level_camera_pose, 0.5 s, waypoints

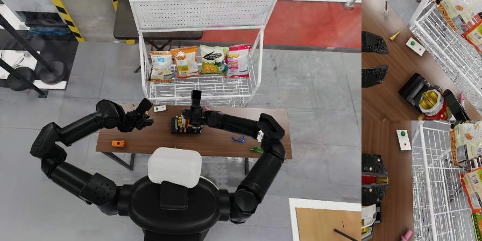R 25 1198 498, -19 87 46, 98 21 0, 12. L -179 1139 432, 25 89 38, 71 10 -70, 20. Camera 1327, -1 94 35, 100 1 0
R506800374481587546598521500012 L455785358525589538571510430020

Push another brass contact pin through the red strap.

R506799376481587545598521501000
